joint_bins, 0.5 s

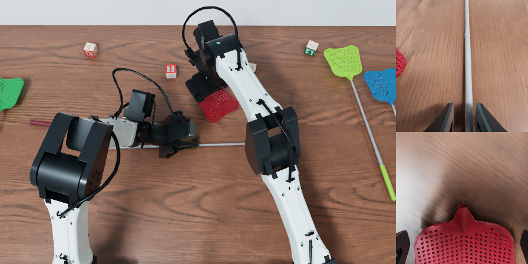R joints 23 158 149 -69 -2 -12, 523 -30 27, 18 12 -98, 56 -83 0, 90. L joints -16 125 62 -2 55 60, 360 14 19, 3 -85 -53, -100 -3 -2, 20. Camera 3 -16 893, 41 2 -91, 1 -100 -2

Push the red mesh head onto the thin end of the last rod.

127 126 123 131 125 127 254 128 128 129 127 128 128 56
